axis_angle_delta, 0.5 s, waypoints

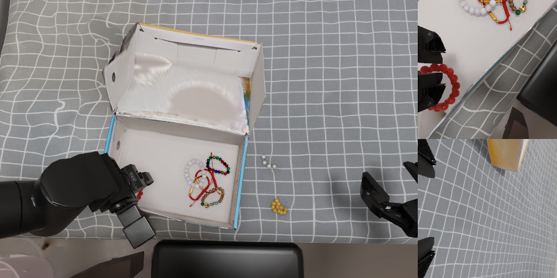R 372 -345 188, 79 19 -59, 25 -97 2, 82. L 325 228 107, 2 5 -100, -54 84 3, 13. Camera 292 9 856, 20 5 -98, 1 -100 -5

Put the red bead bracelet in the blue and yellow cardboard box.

left position: -0.1 2.3 -4.7; rotation: 0.10 0.07 -0.99 4.1; gripper: 0.0
